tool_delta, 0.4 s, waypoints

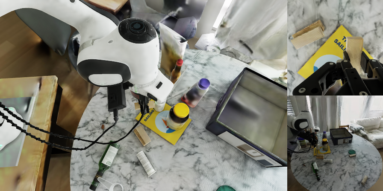R 2 542 237, 2 100 0, -13 0 99, 25. Camera 661, 0 89 45, 100 0 0

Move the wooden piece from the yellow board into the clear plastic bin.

R489565458499502498475
